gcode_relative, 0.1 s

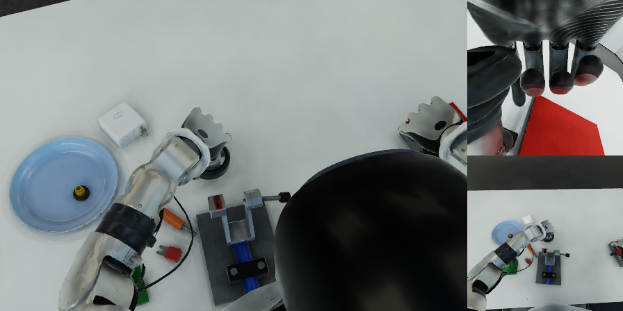R 268 -306 58, 4 -25 -97, -99 -16 1, 29, tips -6 -69 136, -7 -112 134, 5 -76 88, 19 -80 85, 30 -85 75. L 353 36 45, 13 18 -98, 65 -76 -6, 69, tips -10 57 138, -10 141 132, 7 79 84, 22 81 85, 36 82 77. Camera -32 94 714, 48 -14 -86, -27 -96 0

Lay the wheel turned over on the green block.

T1 G91 G1 X0.0 Y0.0 Z0.0 A0.0 B0.0 C0.0 S26.9
T2 G91 G1 X-11.3 Y13.2 Z12.5 A0.2 B0.0 C0.1 S49.5
